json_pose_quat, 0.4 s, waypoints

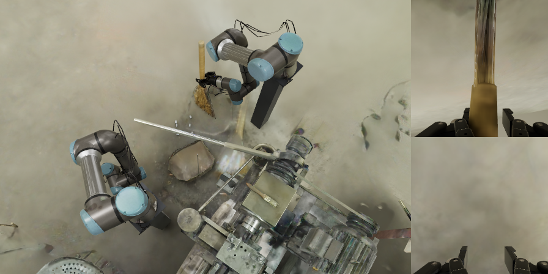R -344 -442 147, 12 20 -97, -65 76 7, 52. L -448 338 319, -85 -21 -49, 14 -97 17, 47. Camera 335 -424 2389, -21 22 -95, 72 69 0
{"right": {"position": [-0.344, -0.442, 0.147], "rotation": [0.091, -0.339, 0.934, 0.072], "gripper": 0.052}, "left": {"position": [-0.448, 0.338, 0.319], "rotation": [0.111, 0.862, 0.018, -0.493], "gripper": 0.047}}

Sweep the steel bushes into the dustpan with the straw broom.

{"right": {"gripper": 0.053}, "left": {"position": [-0.448, 0.338, 0.320], "rotation": [0.108, 0.862, 0.009, -0.496], "gripper": 0.007}}
